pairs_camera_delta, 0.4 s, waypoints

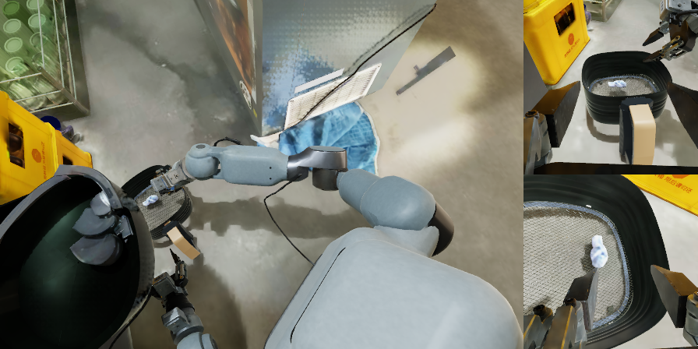R -361 40 1190, -65 25 72, -46 -88 -11, 47. L -289 236 969, -48 -61 64, 85 -50 16, 71. Camera 1333, 0 -30 -95

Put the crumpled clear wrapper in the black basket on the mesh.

R: position x=+57 y=-10 z=-44 rotation rx=-5.3 ry=-0.7 rz=+9.7 grip=+1 | L: position x=+0 y=+0 z=+0 rotation rx=-0.3 ry=-0.1 rz=-0.7 grip=-1
